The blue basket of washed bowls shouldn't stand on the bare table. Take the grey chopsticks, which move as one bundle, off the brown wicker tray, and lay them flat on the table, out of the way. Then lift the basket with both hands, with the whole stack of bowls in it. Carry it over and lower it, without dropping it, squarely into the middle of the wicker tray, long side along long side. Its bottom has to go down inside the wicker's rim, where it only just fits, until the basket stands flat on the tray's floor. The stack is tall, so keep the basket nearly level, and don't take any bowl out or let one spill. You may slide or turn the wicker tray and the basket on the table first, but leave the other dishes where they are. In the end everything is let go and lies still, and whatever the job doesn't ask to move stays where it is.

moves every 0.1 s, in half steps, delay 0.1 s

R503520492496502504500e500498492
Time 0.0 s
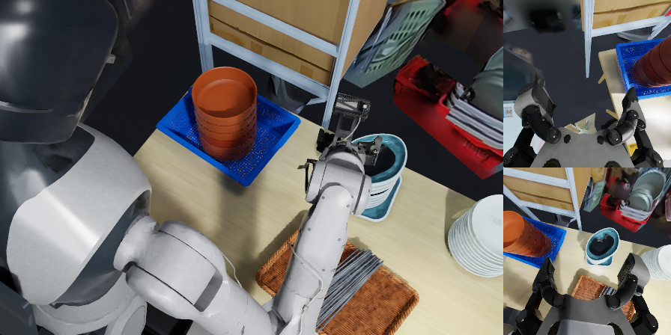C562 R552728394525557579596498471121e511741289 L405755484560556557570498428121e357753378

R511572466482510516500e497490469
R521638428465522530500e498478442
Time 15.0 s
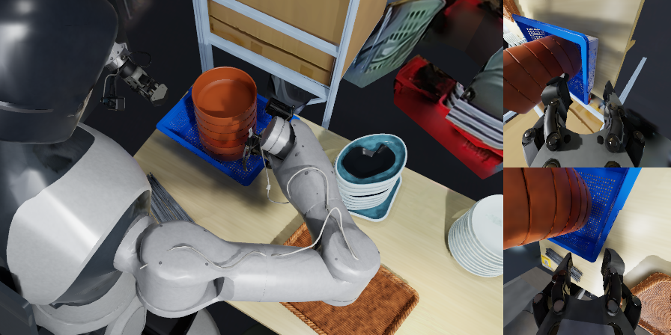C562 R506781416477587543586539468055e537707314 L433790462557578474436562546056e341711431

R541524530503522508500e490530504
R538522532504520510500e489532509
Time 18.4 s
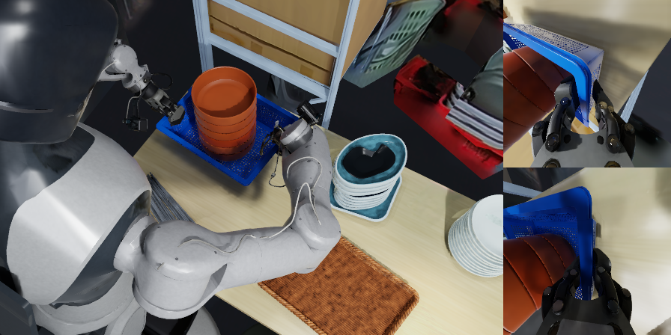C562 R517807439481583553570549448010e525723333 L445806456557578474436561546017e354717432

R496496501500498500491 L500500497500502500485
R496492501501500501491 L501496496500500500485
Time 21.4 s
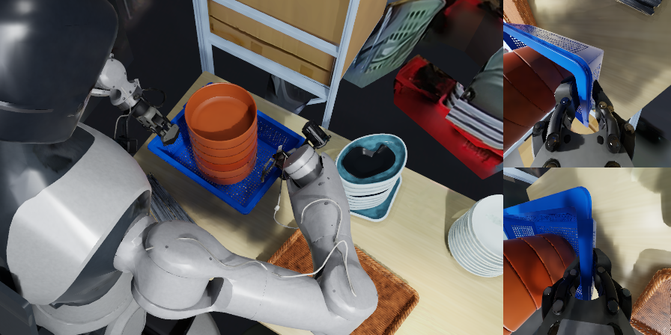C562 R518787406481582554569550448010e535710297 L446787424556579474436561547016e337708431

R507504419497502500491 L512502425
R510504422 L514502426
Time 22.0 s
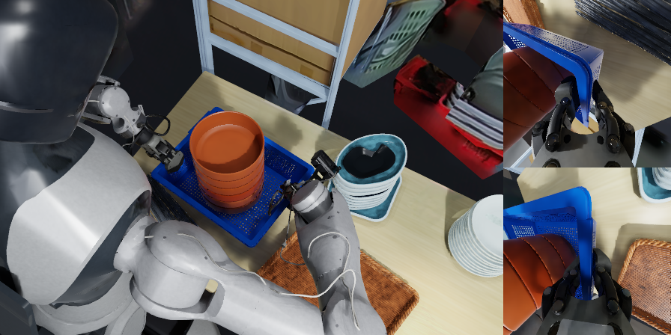C562 R523787384482582554569550447010e534699280 L451787403556578473437561547016e340714429

R522506424499500501491 L528502426
R525508424 L531502429501504499490
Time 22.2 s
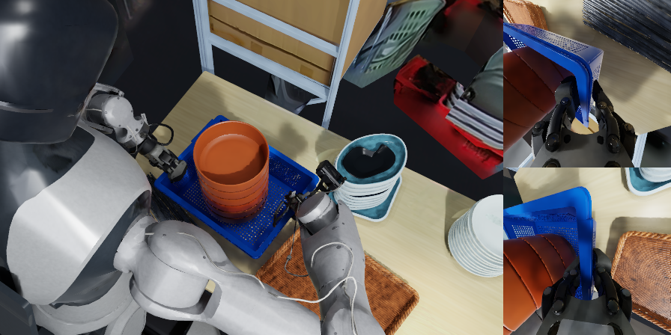C562 R526787377482582554569550447010e533694275 L454787396556578473437561548016e343717429

R528508424 L534500429
R528506426499502501491 L535500431
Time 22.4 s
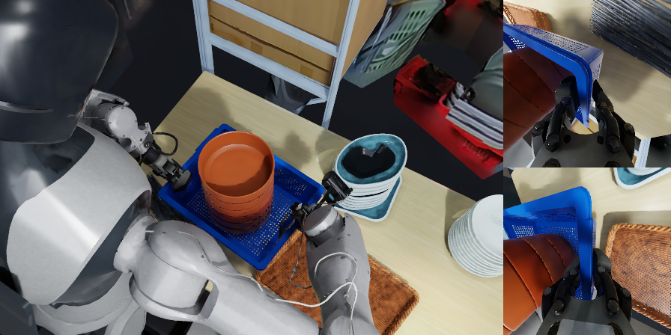C562 R529787370482582554569550448010e531690272 L457788390555579473437561548015e347721428

R531508426 L539500435
R535508428 L542500435
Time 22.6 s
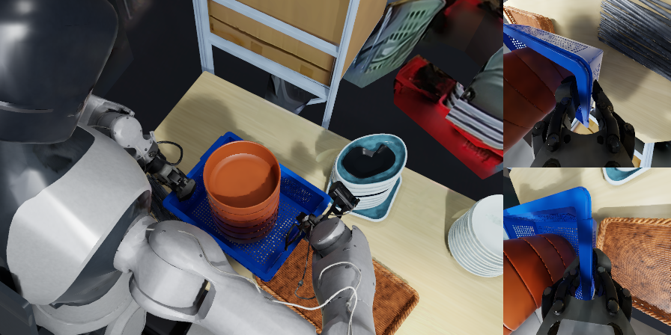C562 R533787364483582555569550447011e530686269 L460788383555579473437561549015e352724426

R538508431 L545500438
R539508432 L548500438499504499490e564522490
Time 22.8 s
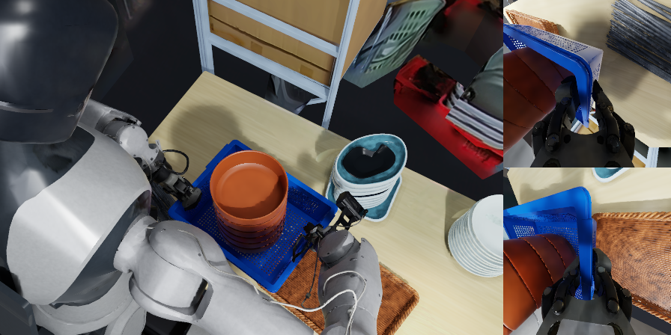C562 R537787358483582555569550447011e528683267 L465788377555579473437561549015e357727425

R542508432 L551500440e569516490
R544506436497502500490e496472499 L553498446
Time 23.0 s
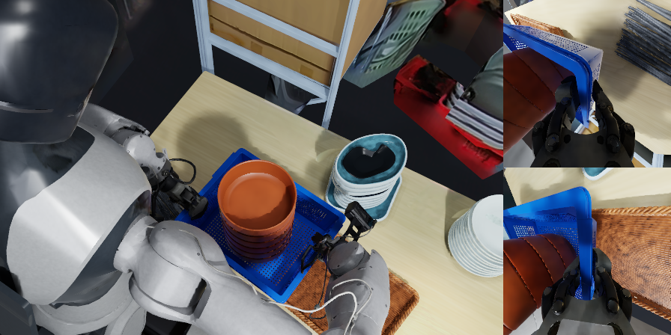C562 R542788352483582555569550447011e527681266 L469788371555579472438561549015e364730423

R545508438e499476501 L555498447
R548510438 L558500447
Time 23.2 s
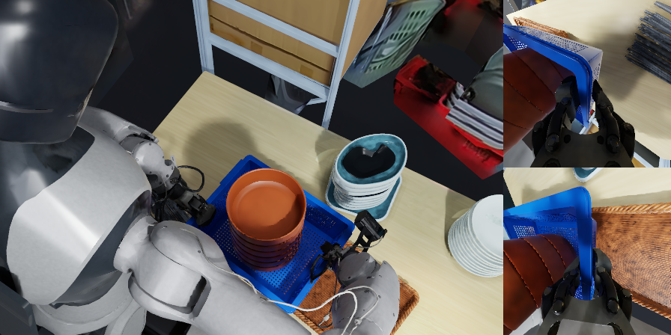C562 R547787347483582555568550447011e527679266 L474788367554579472438561549015e370732421

R549510439 L559498449e572508478
R552508442 L562498452e575498481
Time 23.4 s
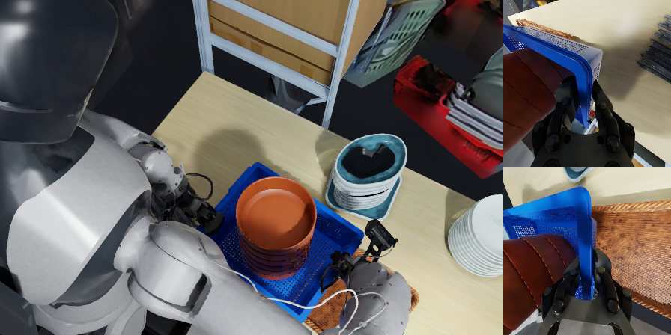C562 R552788341483582555568550446011e527678266 L480789361554579471437561549015e377733419

R553508446499502501490 L565498457503504497490
R555510447 L566498459
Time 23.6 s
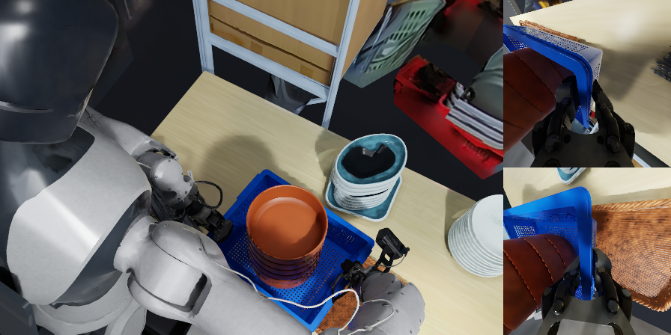C562 R558788336484582555568550446011e527678266 L486789357554579471438561549015e384733417

R555512450 L565498460
R556512452 L566500462
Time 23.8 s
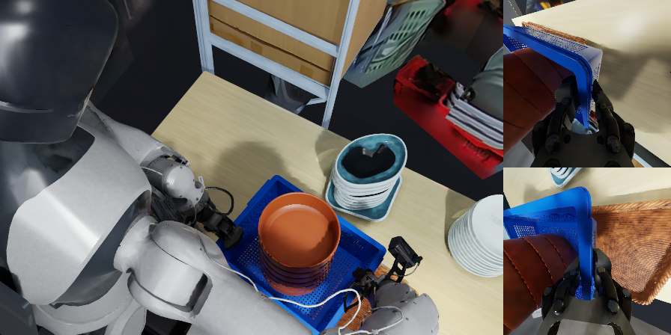C562 R564788332484582555568550446011e528680267 L492789353554579471438561550015e391733413

R558512453 L568500463e571480471
R556510457499502501490 L566500467e571472474
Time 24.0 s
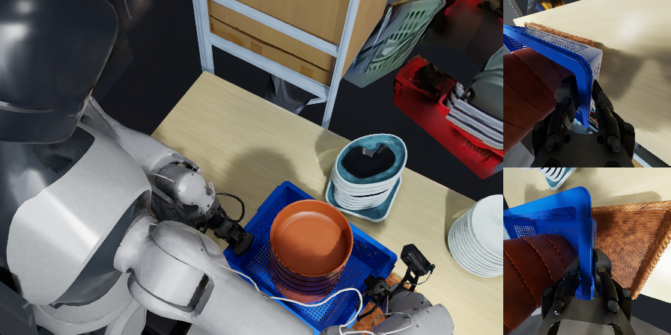C562 R570788327483582555568550446011e529682268 L498789348554579470438561549015e398732410

R551510466 L562498477
R542510472 L554498483
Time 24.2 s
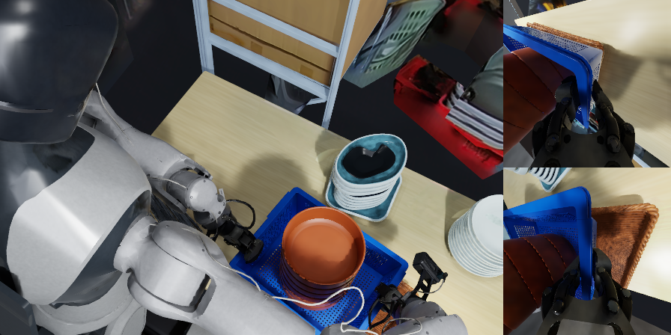C562 R576788324484582555567550445011e530685269 L504789345554579470438561550015e404729407

R534510477 L544498484
R521508484 L531498491
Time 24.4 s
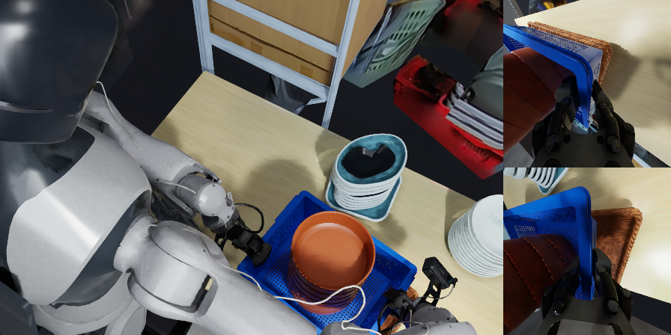C562 R580789322484582555567550445011e530688270 L508790343553579470438560550015e407729404

R515506487 L527496496e524480496
R515506487 L527496496501502496490e525478497
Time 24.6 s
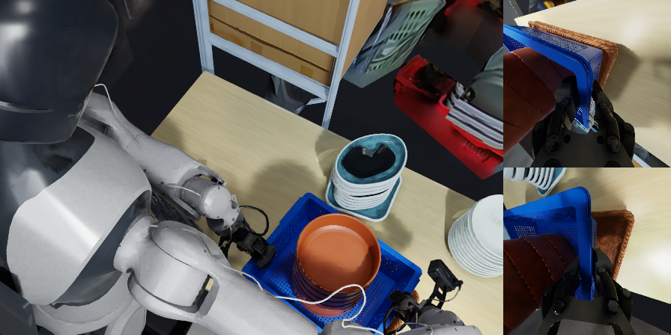C562 R581789321484582555567550445011e531689271 L509790342553579470438561550015e410727403

R515506487 L527496498
R511508489 L523496497
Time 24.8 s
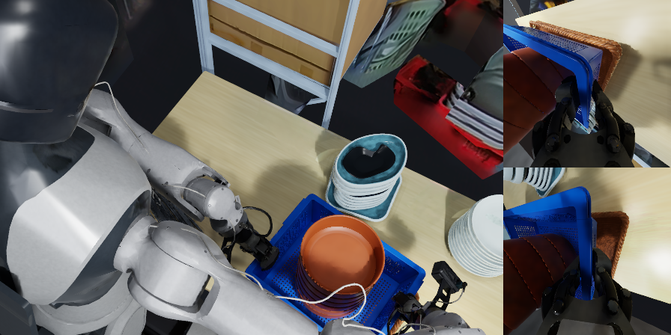C562 R583789321484582555567550445011e531691272 L511790342553579470439561550015e412725403

R508508489 L518496496
R507506490 L517496497
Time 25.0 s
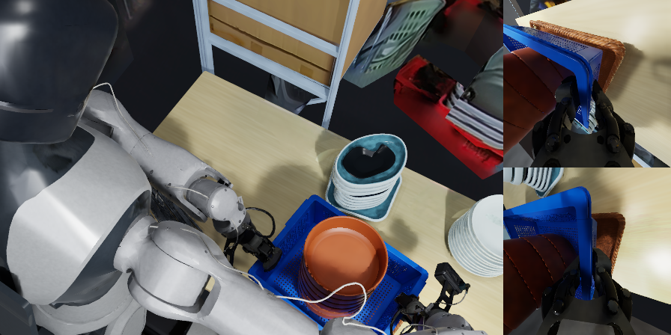C562 R585789320484582556567550445011e531692273 L513790341553579470438561550015e413725402

R507506490 L518496499
R508506489 L520496497e516484496
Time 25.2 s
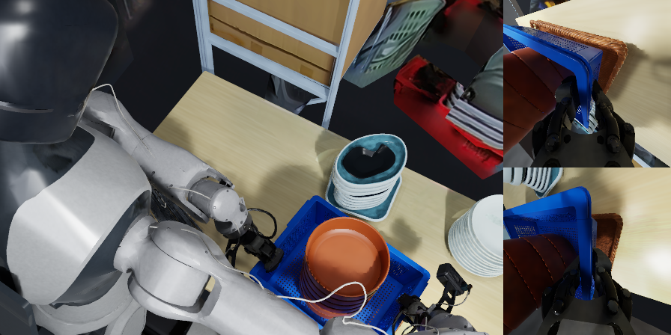C562 R586789320484582555567550445011e532693273 L514790341553579470438561550015e414724401

R504506490 L516496499e514484497
R500506494 L511496503
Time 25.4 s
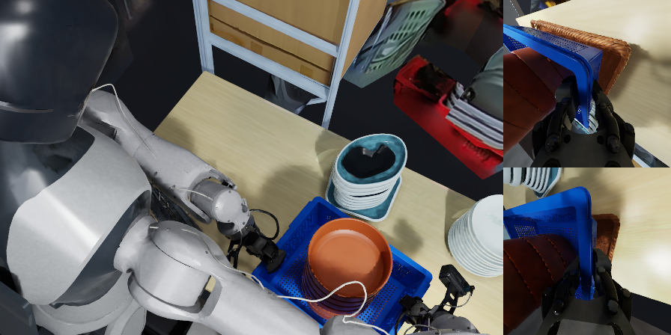C562 R587789319484582556567550445011e532694274 L515790340553579470439561550015e415723401

R497506494 L508496503
R494506494 L507496501
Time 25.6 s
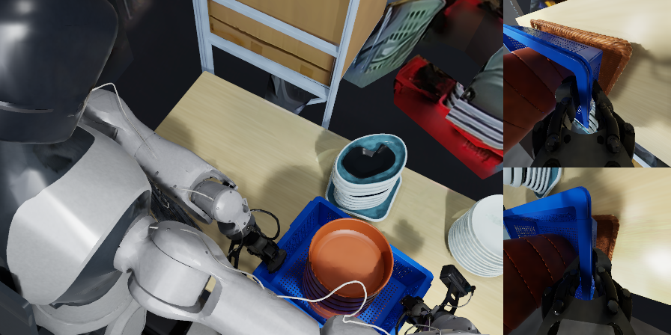C562 R587789319484582556567550445011e532694274 L515790341554579470439561551015e416723401

R494506494 L507494501
R496506493 L507494501
R496506493 L507494501
R496506493 L507494501
R496506493 L507496501
R496506493 L506496500
R496506493 L507494501
R494506494 L507496501
R494506494 L507496501
R496506493 L507496501
R496514493497502503490 L507496501501502499490
R494520492497502506490 L507496504503502500490
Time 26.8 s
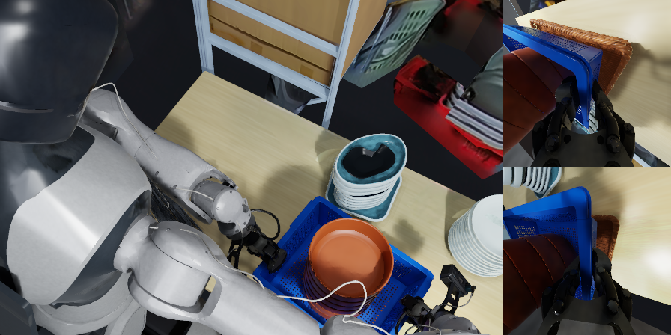C562 R587789319484581556567550445011e532694274 L515790341553579470439560551015e416722401

R494530492 L507508504
R494534492 L507516501
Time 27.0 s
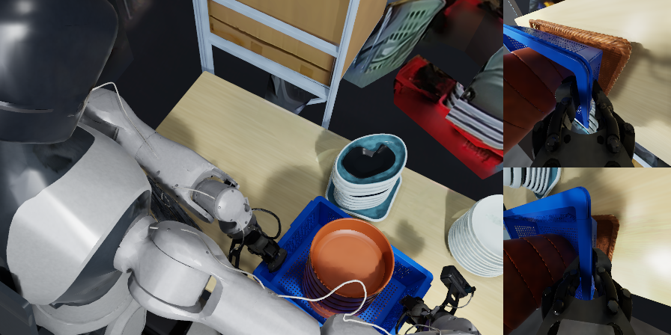C562 R587791319483581556566552445011e532696275 L515791341552580470438560551015e416722400

R494528492 L506514500
R494524492 L506512500
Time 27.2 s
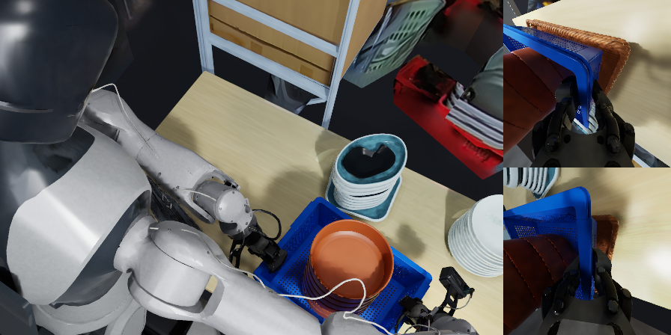C562 R587793319483581556565552445011e532698276 L515793341552580470438559551015e416722400

R496524490 L507510499
R493524490 L506510500
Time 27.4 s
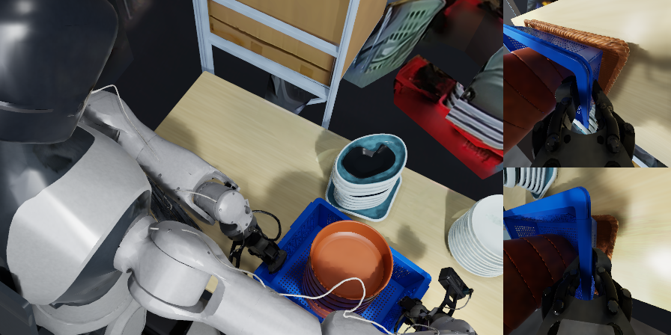C562 R587794320483581556566552445011e533699277 L515794341552580470438559551015e416723399

R493520490 L506506500
R494520489 L507506499
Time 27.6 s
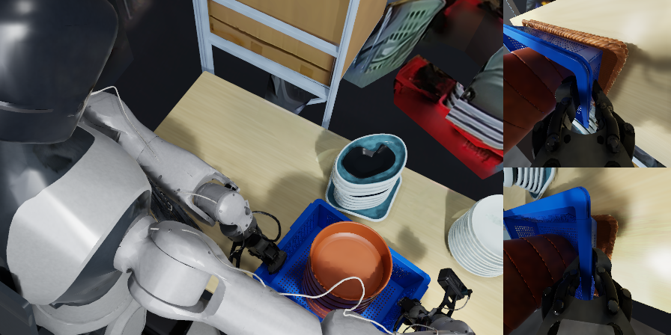C562 R587795320483581556565552445011e533700277 L515795341552580470438559551015e416723399

R496520490 L507508499
R493522490 L504508499
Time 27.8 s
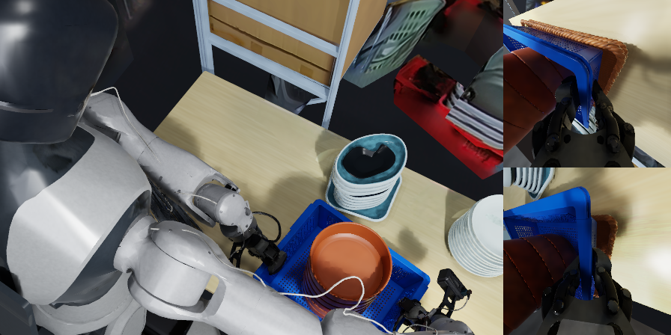C562 R587796319483581556565552445011e533701278 L515796341552580470438559551015e416723399

R493518490 L504504499
R494514489 L507500499
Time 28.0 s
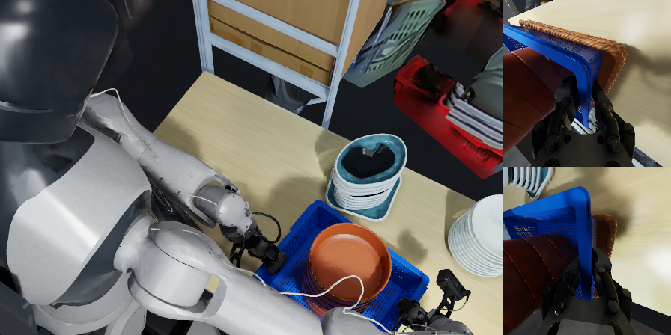C562 R587797320483581556565552445011e533702278 L515797341552580470438559551015e416723398

R496510490 L507498499
R496510490 L507496499
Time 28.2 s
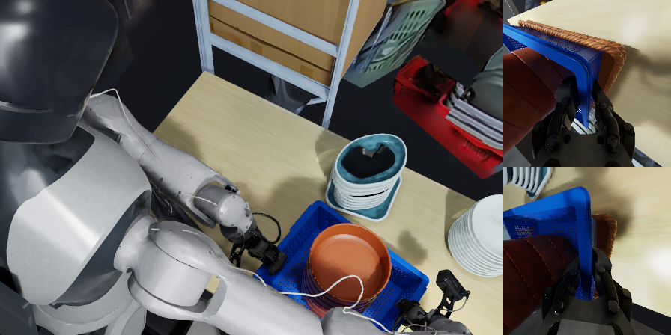C562 R587798319483581556565552445011e533702278 L515797341552580470438559551015e417723398

R493510490 L506496500
R493508490 L506496500
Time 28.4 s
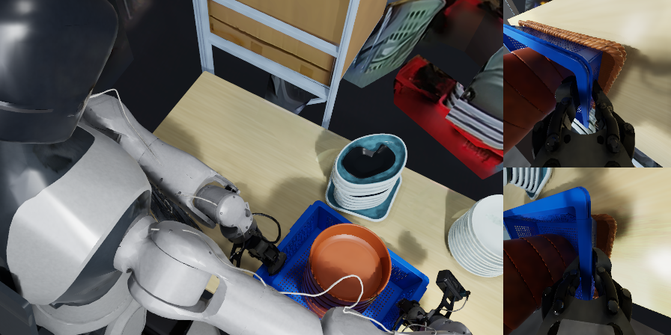C562 R587798319483581556565552445011e533702278 L515797341552580470438559551015e417723398

R493508490 L506496500
R494508492 L506496500
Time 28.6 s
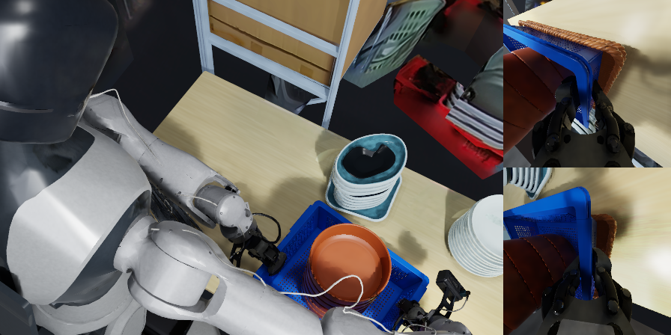C562 R587798319483581556565552445011e533702278 L515797341552580470438559551015e417723398

R494508492 L506496500
R493508490 L506496500
R493508490 L506496500
R494508492 L506496500
R494508492 L506496500
R493510490 L506496500
R497504494499500501536 L501498499501500499533
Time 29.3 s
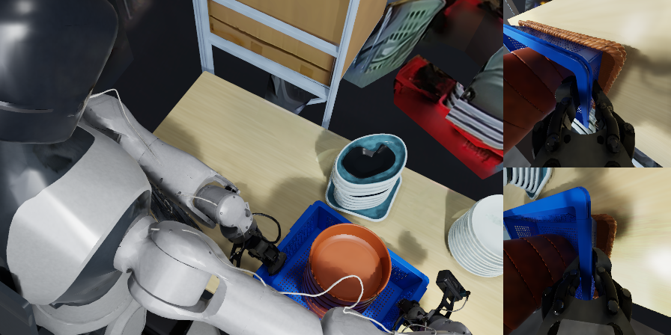C562 R587798319483581556565552445011e533702278 L515797341552580470438559551015e417723398

R500500500500500500536 L499500499500500500533
R501500496499500499528 L496500501500500500526
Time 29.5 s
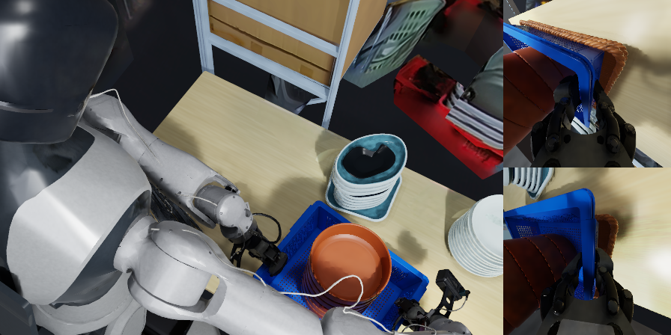C562 R586797321483580558566553447037e533702278 L516796340553579470439561551038e417723398

R504502484496502499509 L493506507501500501508
R507492470494502500500 L486496511
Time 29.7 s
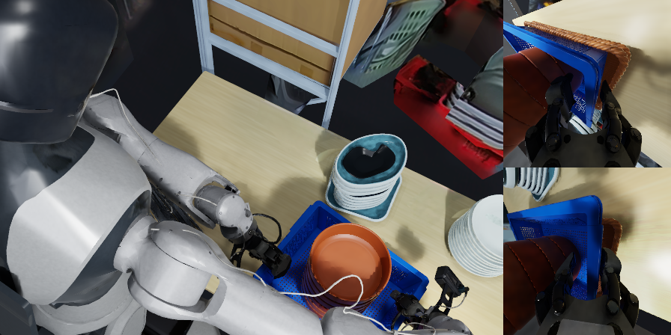C562 R586797322483579559566554447045e533701278 L516796340553579469439561551045e416723399

R508484463494502500500 L479486516
R513466450493502499500 L470468524
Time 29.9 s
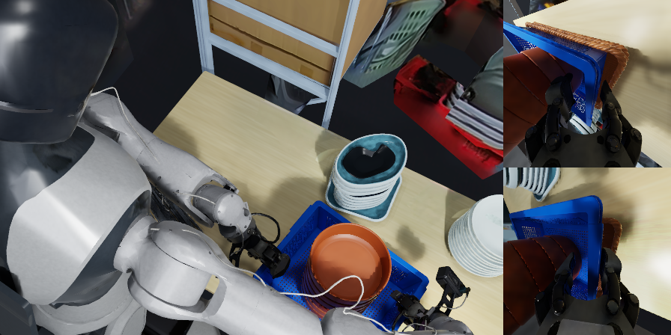C562 R587794321483579559566554447045e533700277 L514794341553579469439561550045e415723401

R514452441493502499500 L462454530
R520446435493502499500 L461448531
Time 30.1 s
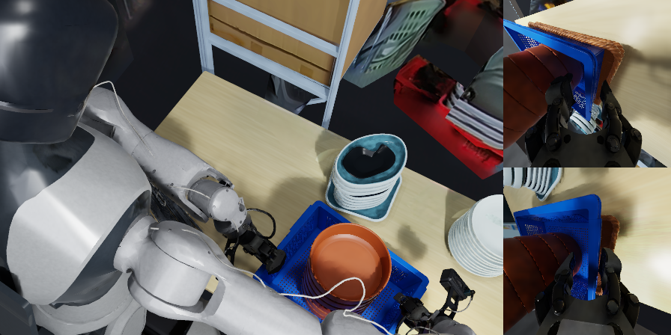C562 R588789317483579559566554447045e532697276 L510789343553579469439561551045e412723405

R518448436492502500500 L462448530
R514470455493502499500 L476472521e489480534
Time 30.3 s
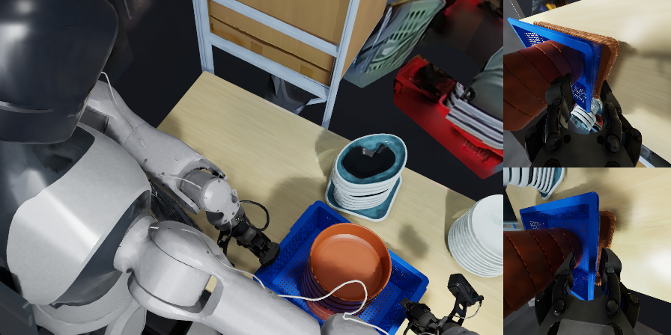C562 R589784313482579558566554447045e532694274 L506783345553579469439561551045e410722409

R508492472494502497500 L492494511e501482516
R503504480 L494510511506500503500
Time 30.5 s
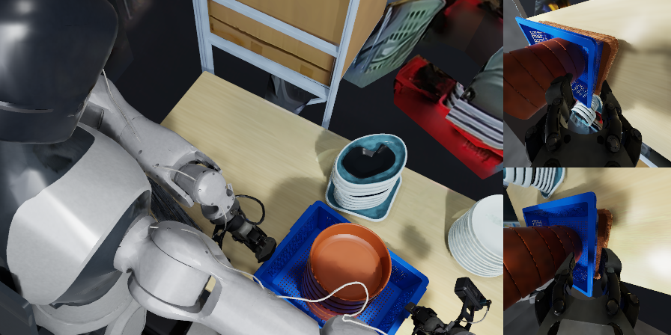C562 R590782312483579559566553447045e532693273 L506781346553579469439561550045e409721412

R501506479493502501500 L494510509
R501508479493502501500 L497510508
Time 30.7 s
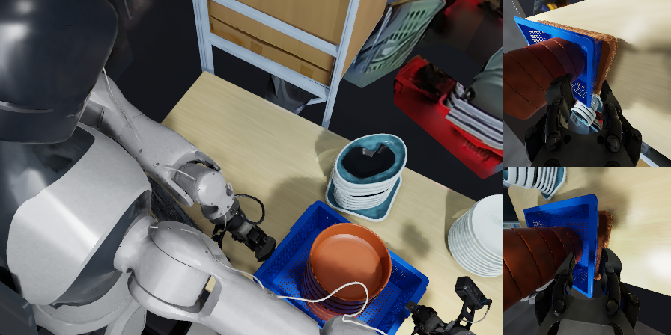C562 R590782311483579558566553447045e532693273 L506781345553579469438561550045e409720412

R501508482494502500500 L497510508
R500506489 L499508507
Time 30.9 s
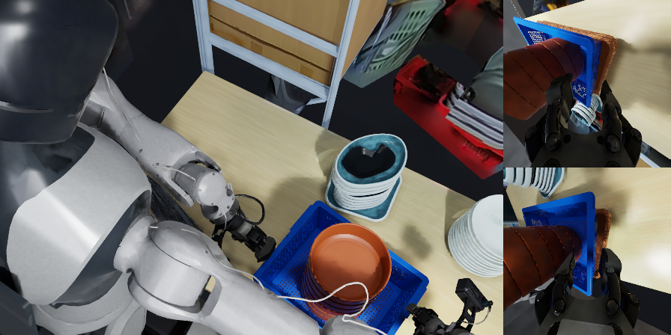C562 R590782310483580558566552446045e532693273 L506781346553579470438560551045e409720412

R500504492 L499504504
R500502494 L499504501
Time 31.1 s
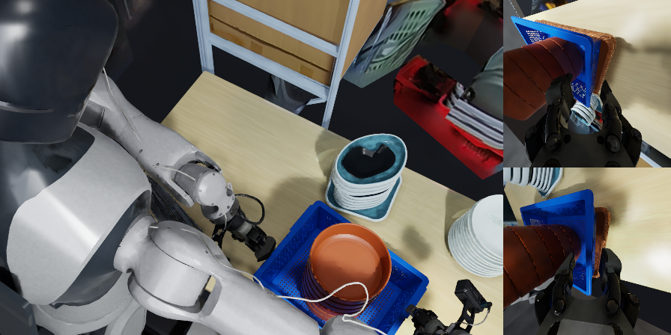C562 R590782310483581557566552446045e532693273 L506782346552580470438560551045e409720412

hold
hold
